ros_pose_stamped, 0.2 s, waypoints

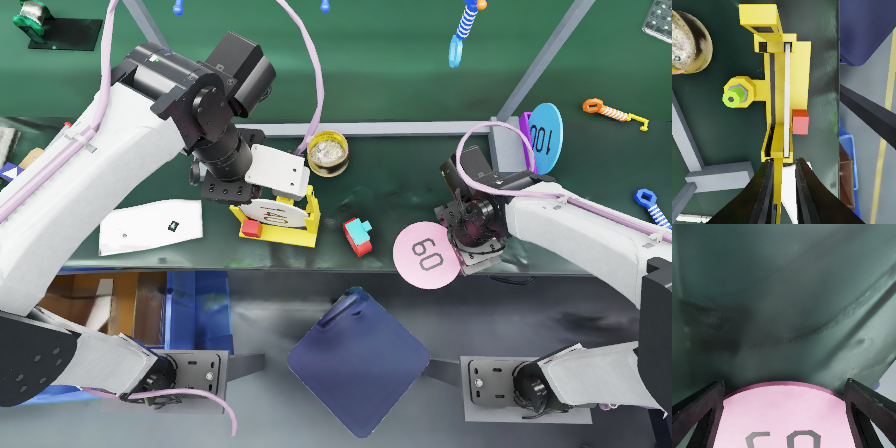R 243 -213 14, 3 -4 -100, -93 -36 -2, 75. L 278 140 183, 1 -9 -100, -99 12 -2, 13. Camera 55 3 715, 30 2 -95, 2 -100 -2
right_pose: {position: {x: 0.2427, y: -0.2133, z: 0.0140}, orientation: {x: 0.825, y: -0.565, z: 0.025, w: 0.005}}
right_gripper: {position: 0.0754}
left_pose: {position: {x: 0.2776, y: 0.1399, z: 0.1828}, orientation: {x: 0.662, y: -0.748, z: 0.036, w: 0.026}}
left_gripper: {position: 0.0131}

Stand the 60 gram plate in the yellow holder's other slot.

right_pose: {position: {x: 0.2368, y: -0.2083, z: 0.0150}, orientation: {x: 0.825, y: -0.565, z: 0.008, w: 0.002}}
right_gripper: {position: 0.0756}
left_pose: {position: {x: 0.2777, y: 0.1398, z: 0.1830}, orientation: {x: 0.661, y: -0.749, z: 0.036, w: 0.026}}
left_gripper: {position: 0.0128}
